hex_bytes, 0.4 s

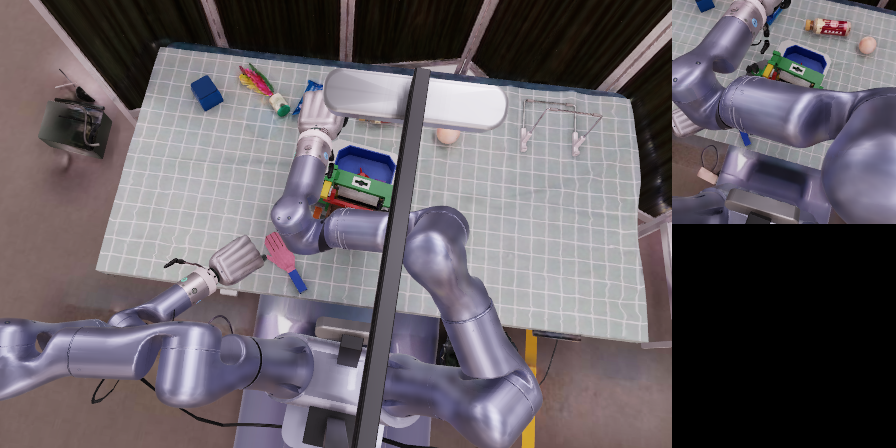R -36 829 443, -32 93 16, 2 -16 99, 14, tips -26 96 106, -46 109 133, -41 79 80, -55 82 68, -71 77 58. L -212 1077 219, 0 100 -1, 86 0 52, 40, tips 11 98 125, 30 127 150, 33 77 94, 46 80 80, 63 78 73. Camera 1177, 0 96 28, 100 0 0

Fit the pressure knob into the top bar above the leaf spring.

5C064C88E8B74DE9A6FFF8008008008008008008008008008008008008008008007FD8047FD8008008008C8800800800800800800800800800800800800800800800
